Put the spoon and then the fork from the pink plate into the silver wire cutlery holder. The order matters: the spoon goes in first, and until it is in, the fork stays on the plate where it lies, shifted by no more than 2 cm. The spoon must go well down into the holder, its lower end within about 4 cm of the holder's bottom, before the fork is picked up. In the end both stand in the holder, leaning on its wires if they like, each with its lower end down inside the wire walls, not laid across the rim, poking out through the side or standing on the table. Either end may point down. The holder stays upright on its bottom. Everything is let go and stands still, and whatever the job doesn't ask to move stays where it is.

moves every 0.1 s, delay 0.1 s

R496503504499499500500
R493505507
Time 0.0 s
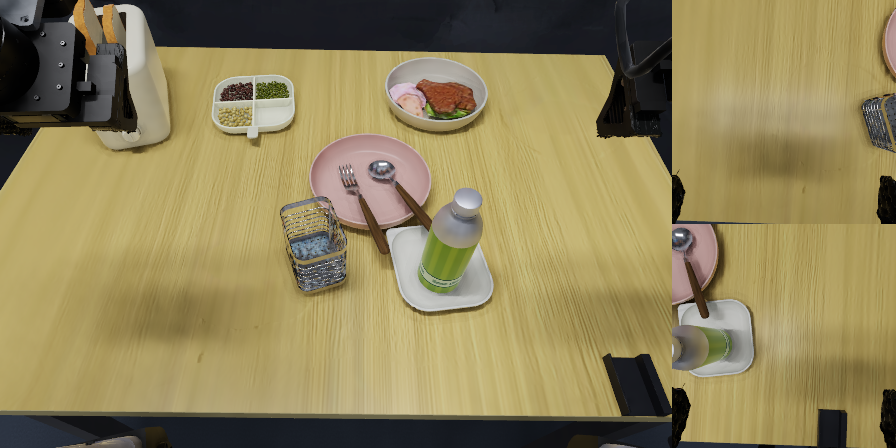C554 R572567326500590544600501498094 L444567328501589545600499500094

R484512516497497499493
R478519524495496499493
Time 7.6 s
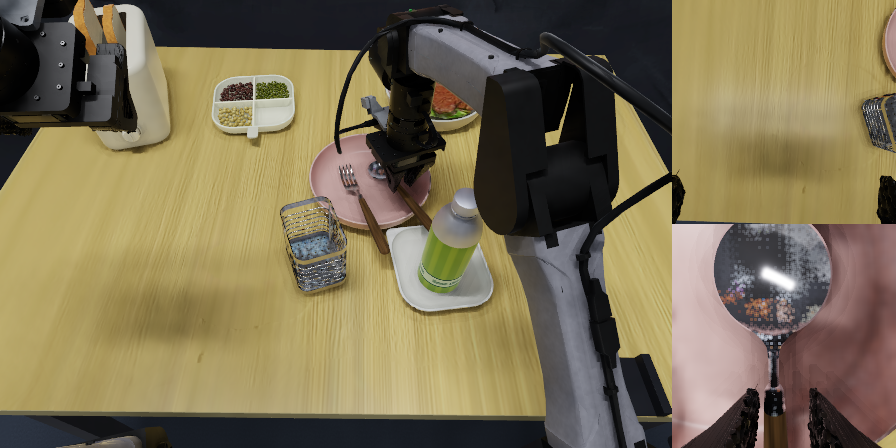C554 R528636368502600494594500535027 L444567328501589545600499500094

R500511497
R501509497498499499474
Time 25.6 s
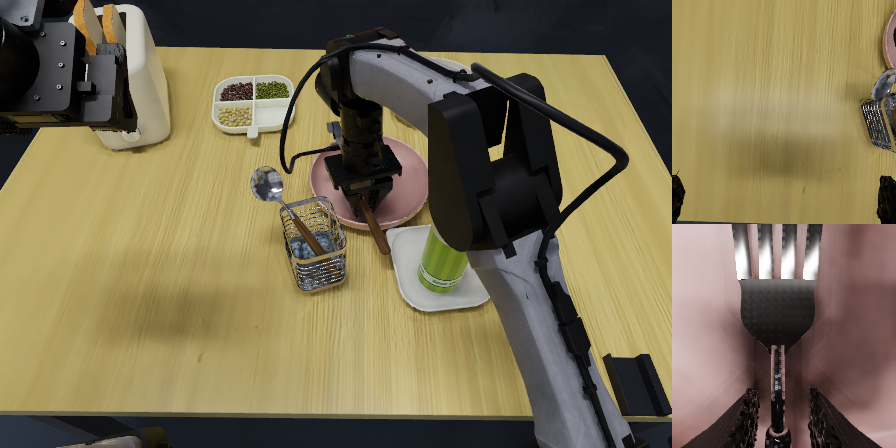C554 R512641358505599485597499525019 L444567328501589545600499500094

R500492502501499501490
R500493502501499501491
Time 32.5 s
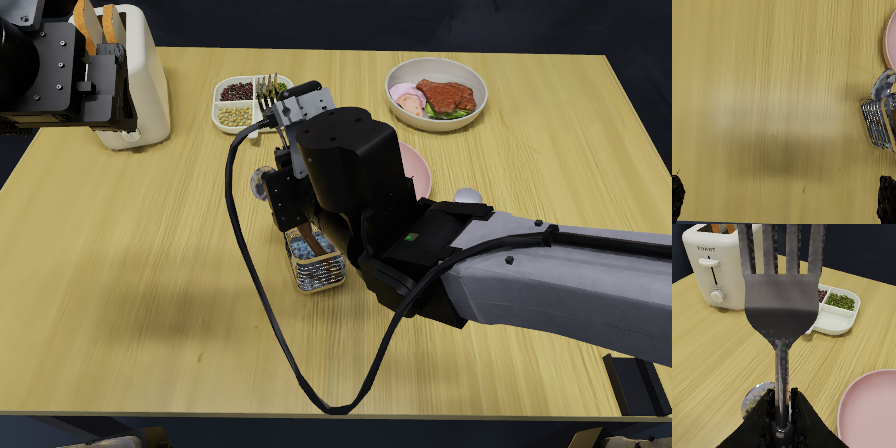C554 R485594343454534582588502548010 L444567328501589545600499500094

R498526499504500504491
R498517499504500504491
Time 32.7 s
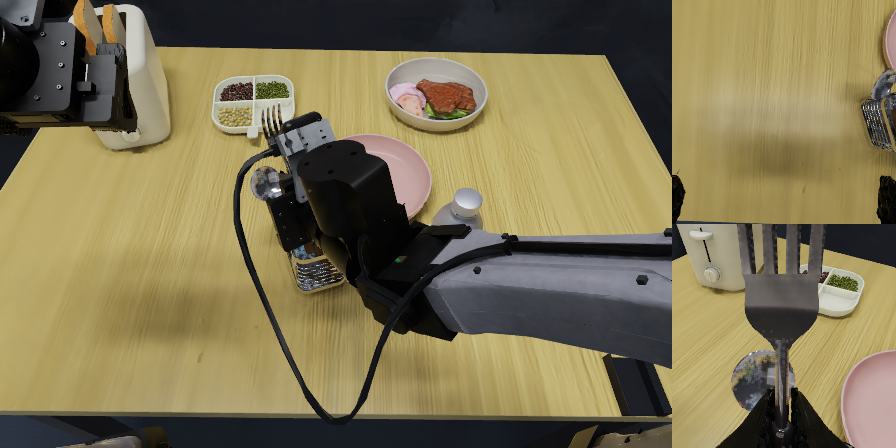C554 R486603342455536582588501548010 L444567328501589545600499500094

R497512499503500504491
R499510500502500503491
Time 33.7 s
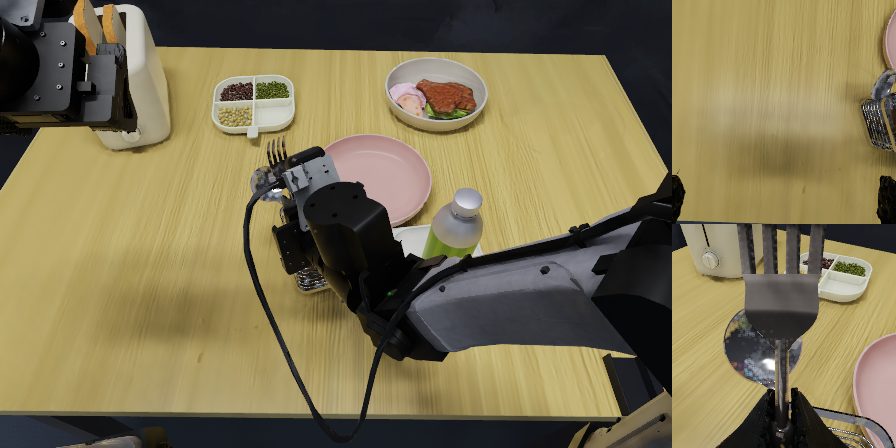C554 R486612341454533582587503548010 L444567328501589545600499500094

R501508498
R500505498
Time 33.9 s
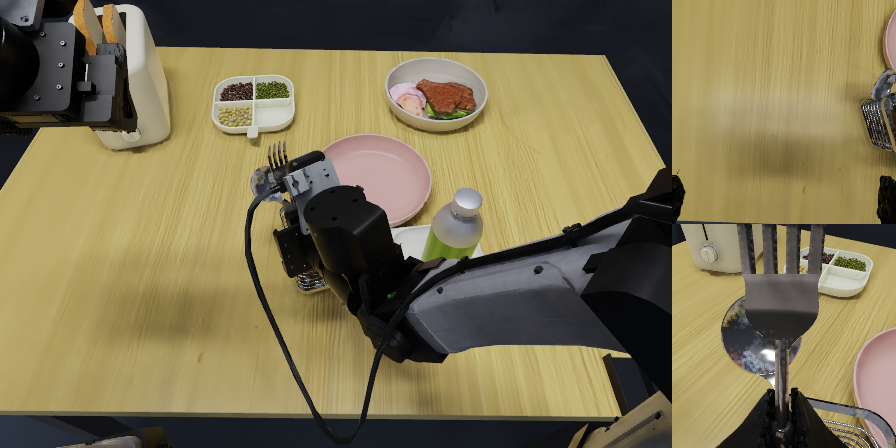C554 R486613341454534582587502548010 L444567328501589545600499500094

R501503499
R501502499
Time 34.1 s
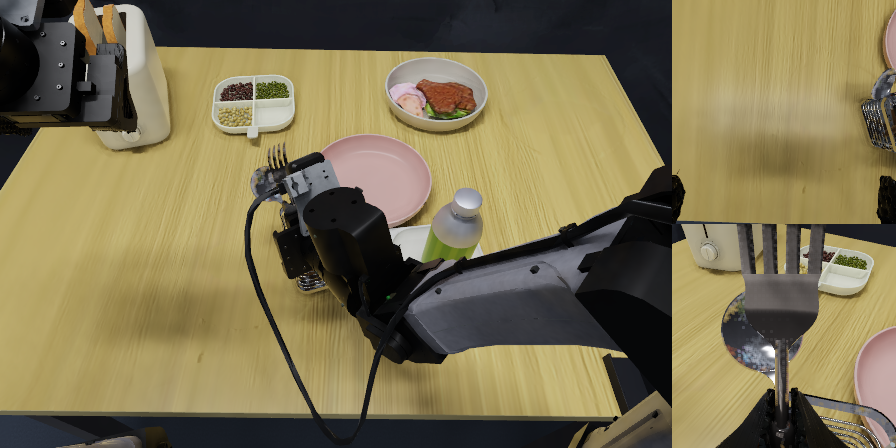C554 R486614341454534582587502549010 L444567328501589545600499500094

R501502499
R501503499
R501503499
R501502499
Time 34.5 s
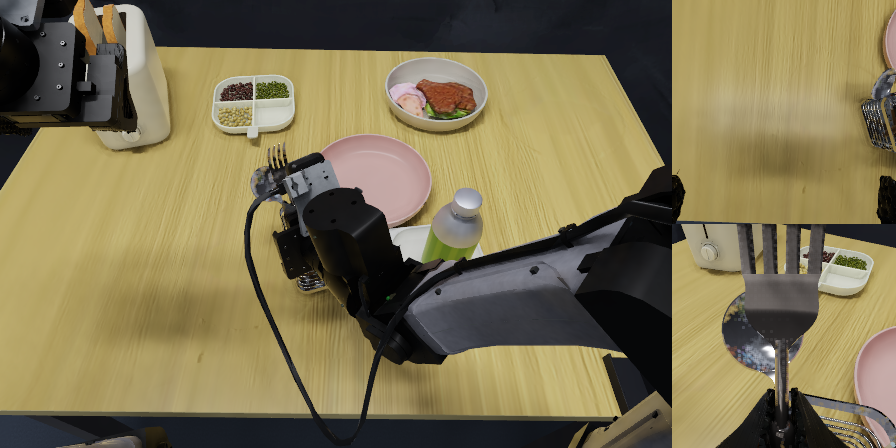C554 R486614341454534582587502548010 L444567328501589545600499500094

hold
hold
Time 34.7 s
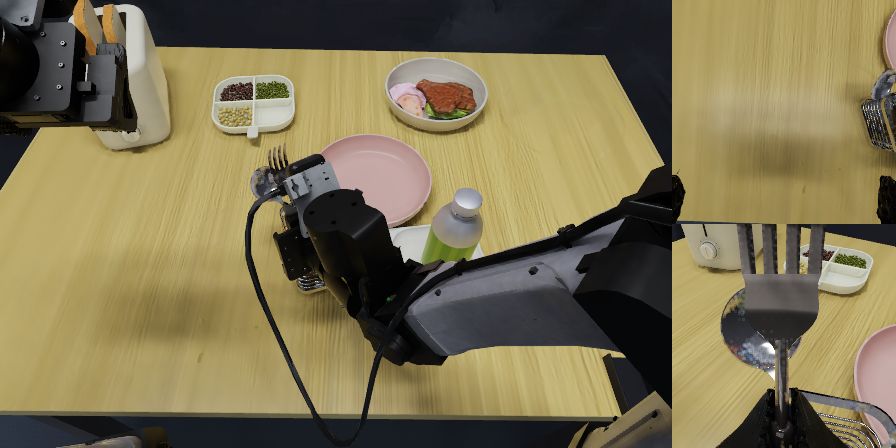C554 R486614341454534582588502548010 L444567328501589545600499500094

hold
R500501500500500499519
R500501500500500500519
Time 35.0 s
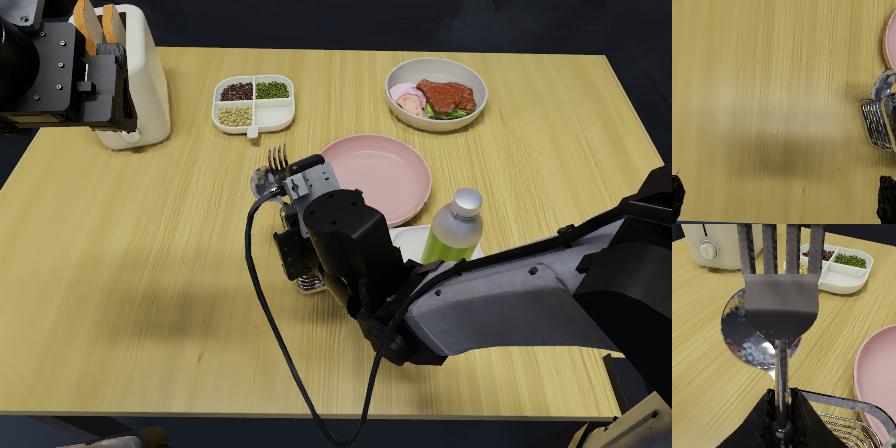C554 R486614341454534582588502548011 L444567328501589545600499500094

R500500500500500500516
hold
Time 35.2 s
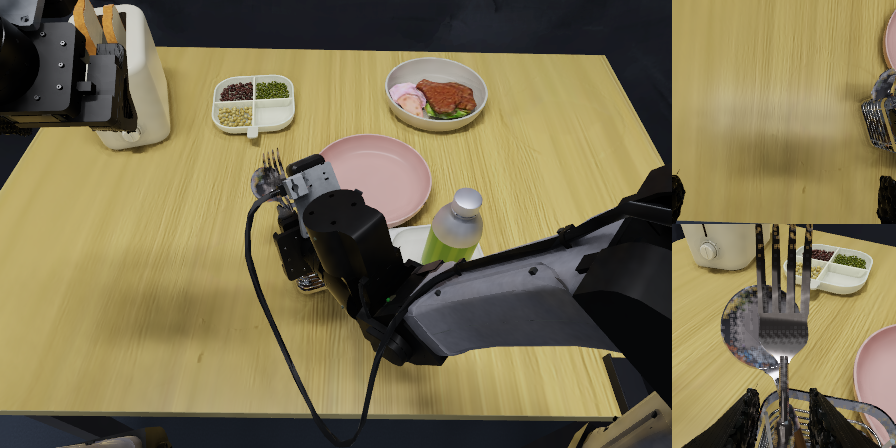C554 R486614341454534582588502548027 L444567328501589545600499500094

hold
hold
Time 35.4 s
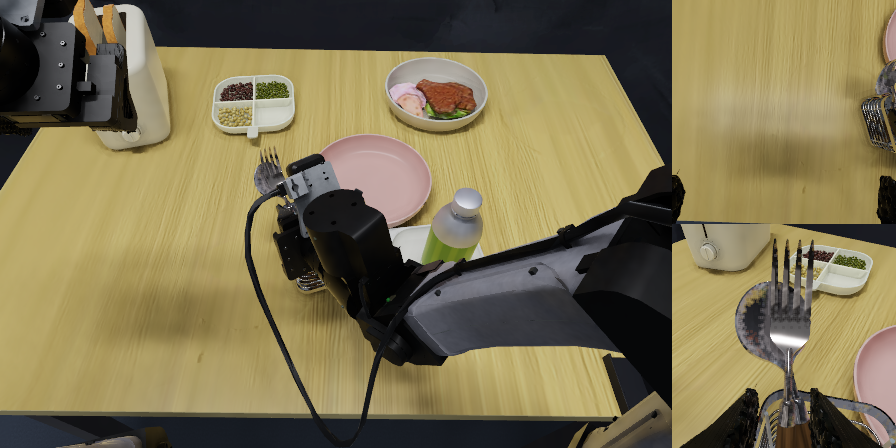C554 R486614341454534582588502548028 L444567328501589545600499500094

R504499495
R507497490
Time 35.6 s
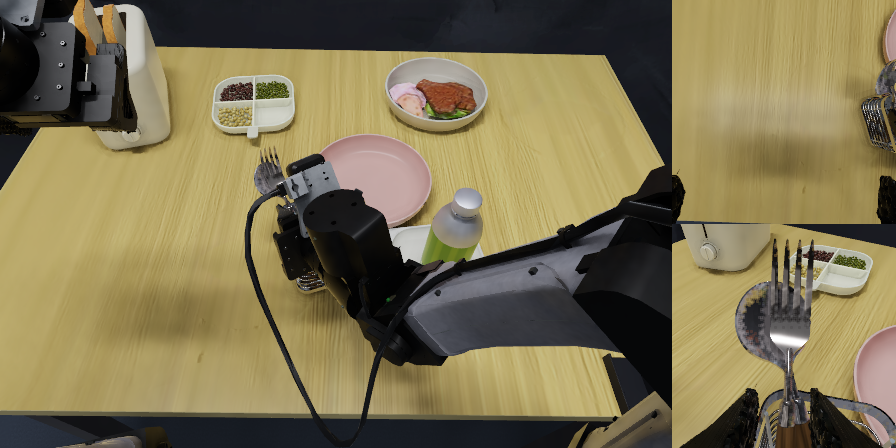C554 R486614341454534582588502548028 L444567328501589545600499500094

R513490479499500500508
R516477472501500501508
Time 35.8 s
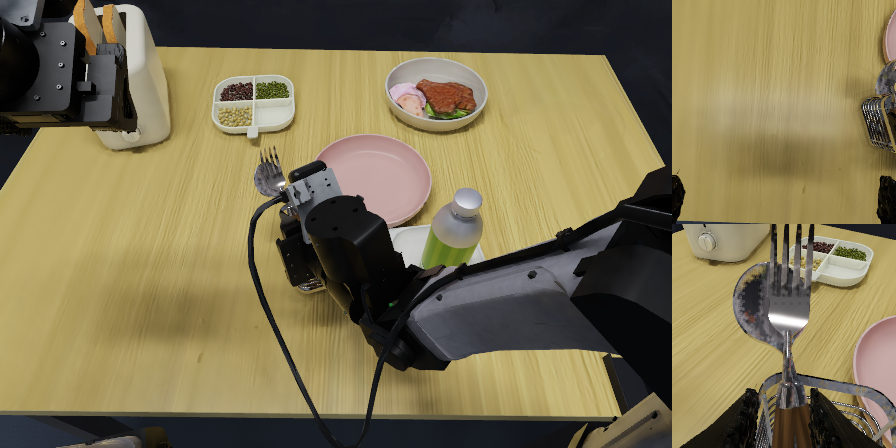C554 R487616339454536581587501548029 L444567328501589545600499500094

R516475473
R520473470500501501515
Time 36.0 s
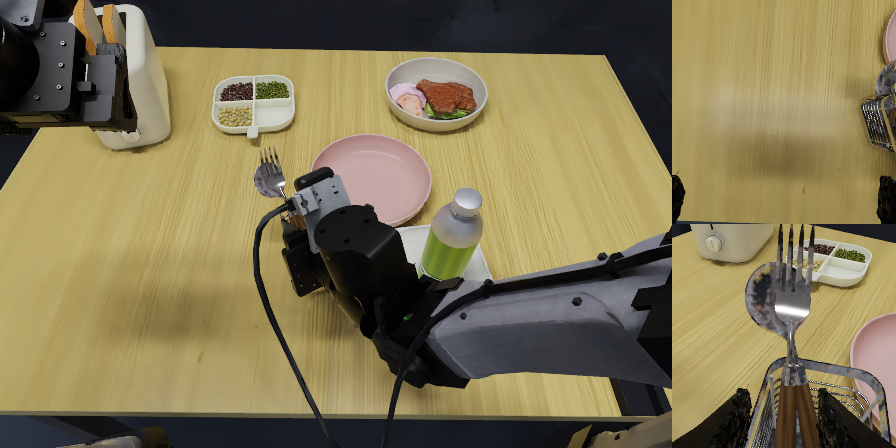C554 R489612334453534582587501549035 L444567328501589545600499500094

R525477465498502499514
R525482467497502498513
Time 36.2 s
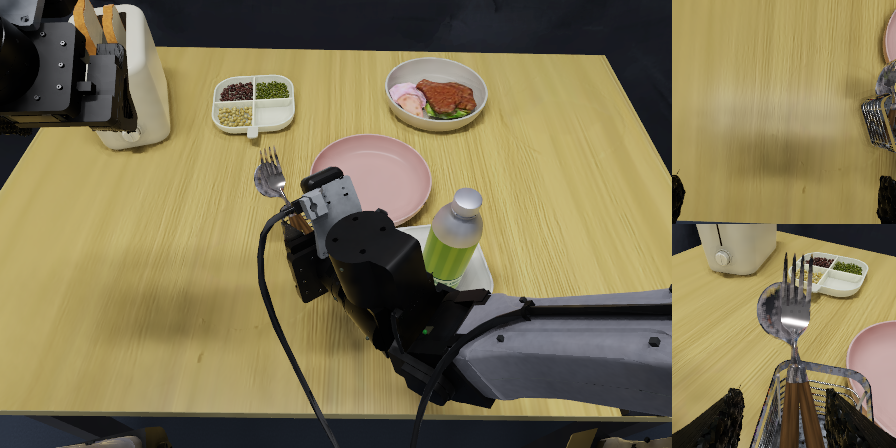C554 R491607330452532582587502550045 L444567328501589545600499500094

R521486474497502498506
R516501487496502496500
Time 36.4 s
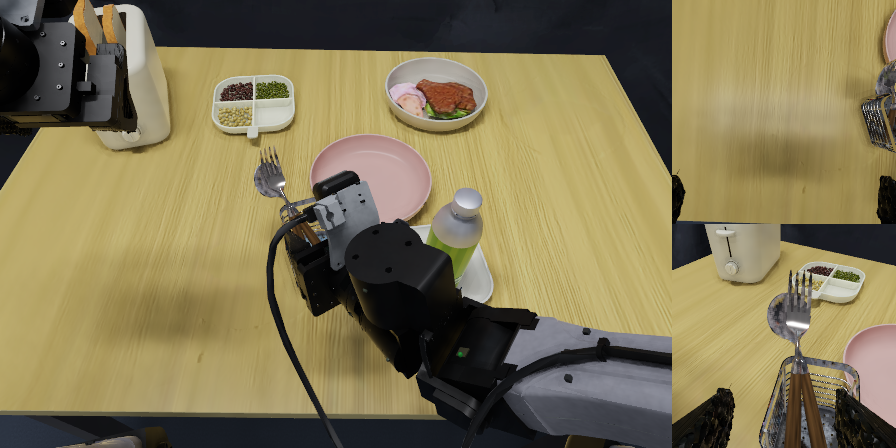C554 R493601324451529582586503550053 L444567328501589545600499500094

R512510492495502495500
R509511496496502495500
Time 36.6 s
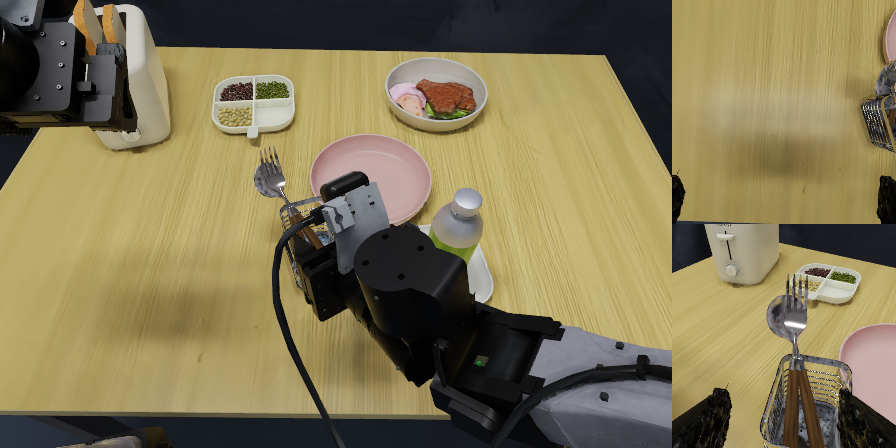C554 R495600322452530582587503550054 L444567328501589545600499500094

R506506497497501497500
R505503497
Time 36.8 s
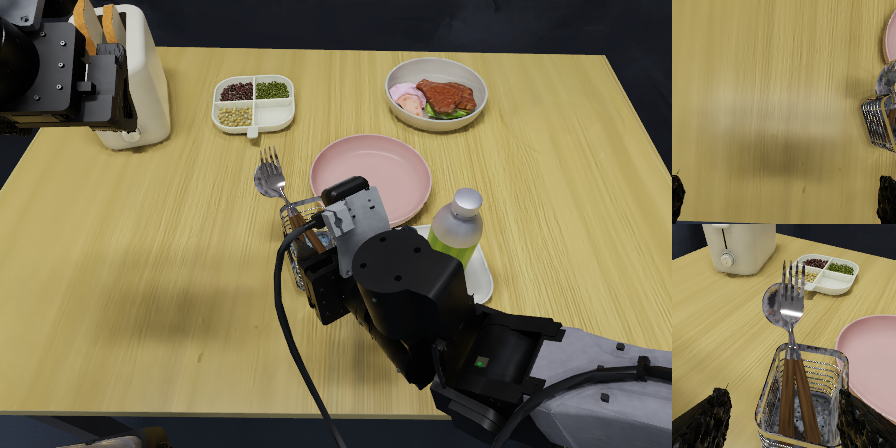C554 R496602322453533582587502549054 L444567328501589545600499500094

R504501498
R504499498
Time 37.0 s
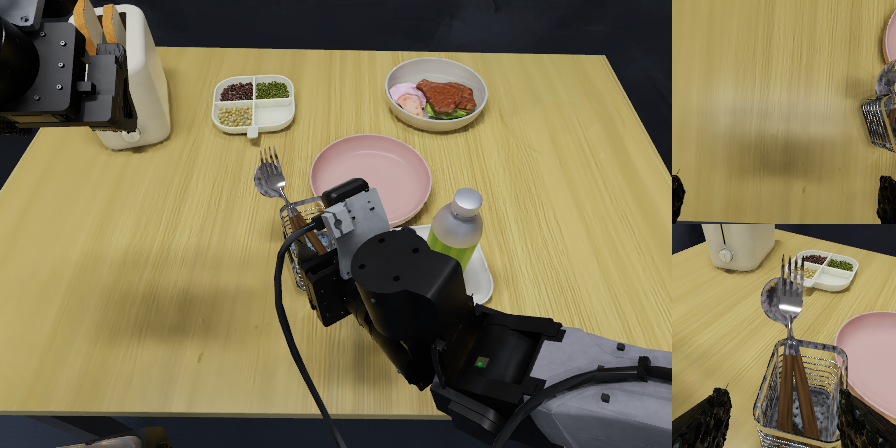C554 R496603322454534582587501549054 L444567328501589545600499500094

R502498499
hold
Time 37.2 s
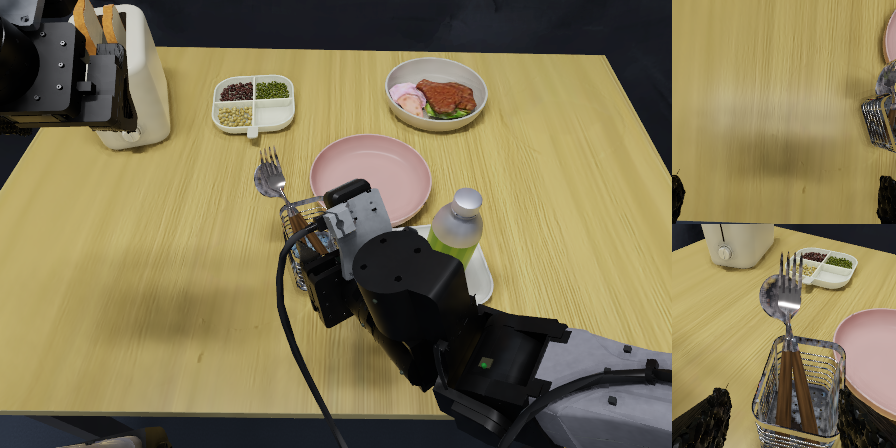C554 R497602321454535582587501549054 L444567328501589545600499500094

hold
hold
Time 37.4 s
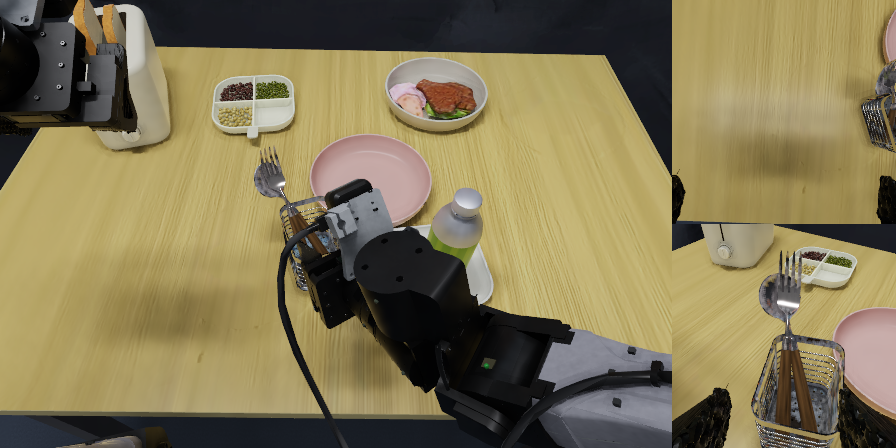C554 R497603321454535582587501549054 L444567328501589545600499500094

hold
hold
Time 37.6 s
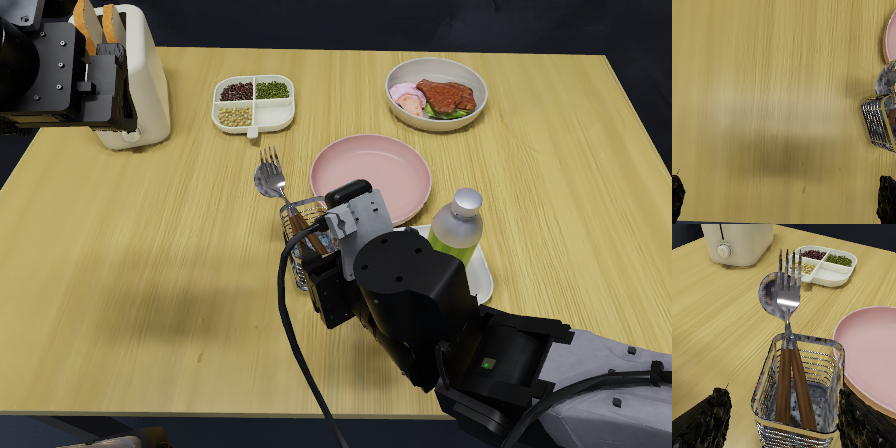C554 R497603321454535581587501549054 L444567328501589545600499500094

hold
hold
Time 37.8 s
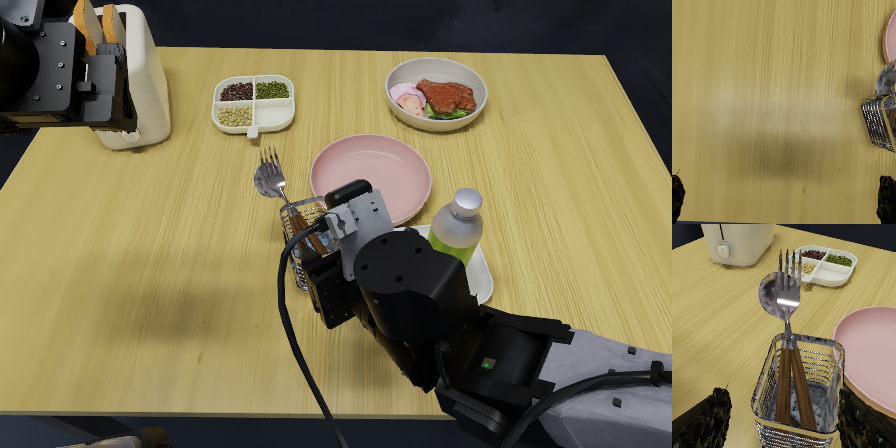C554 R497603321454535581587501549054 L444567328501589545600499500094

hold
hold
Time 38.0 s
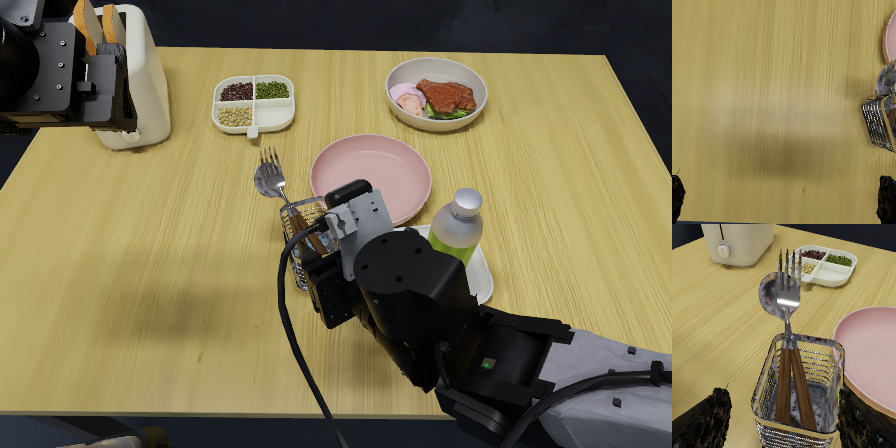C554 R497603321454535581587501549054 L444567328501589545600499500094

hold
hold
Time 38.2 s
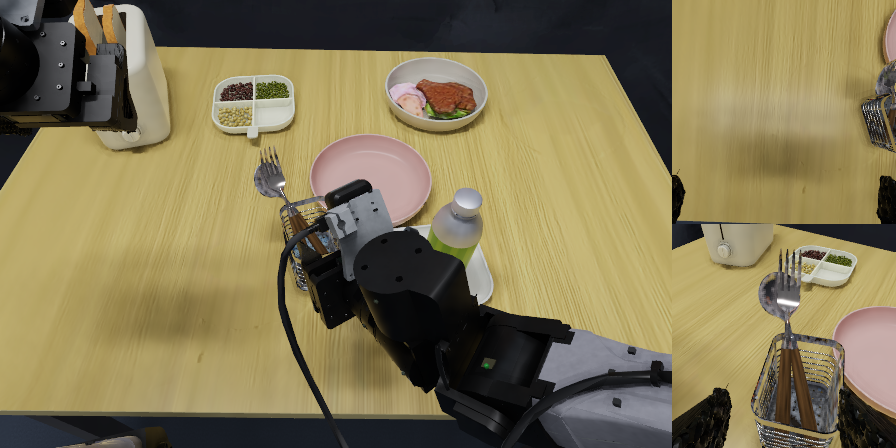C554 R497603321454535581587501549054 L444567328501589545600499500094

hold
hold
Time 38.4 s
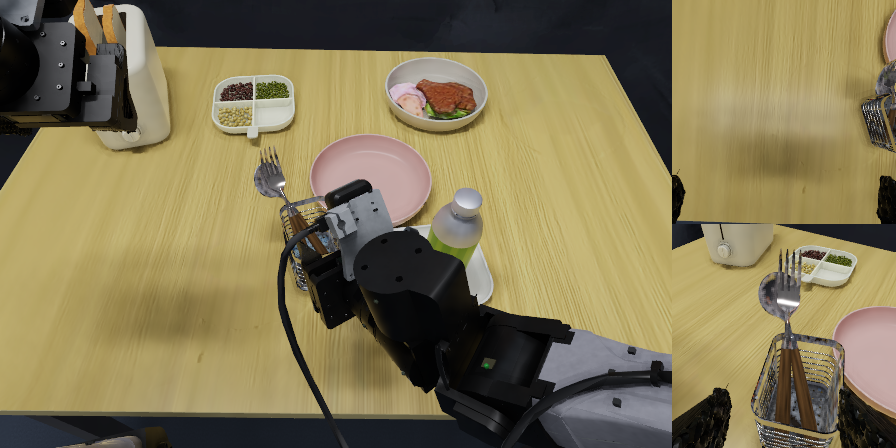C554 R497603321454535581587501549054 L444567328501589545600499500094

hold
hold
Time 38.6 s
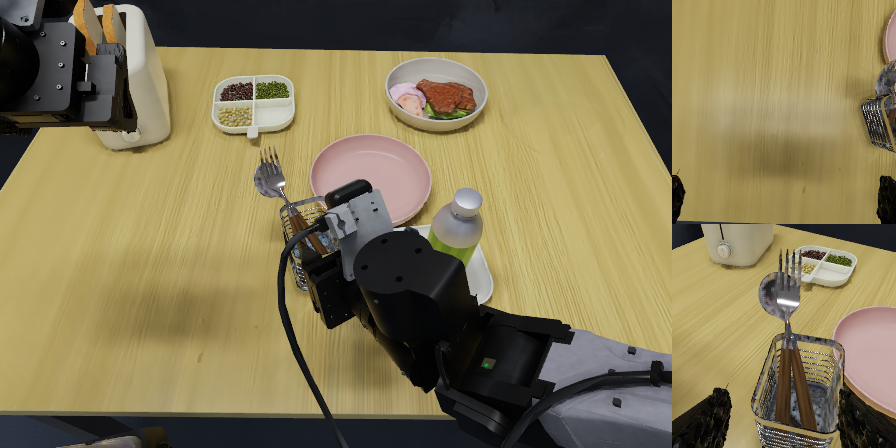C554 R497603321454535581587501549054 L444567328501589545600499500094

hold
hold
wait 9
done
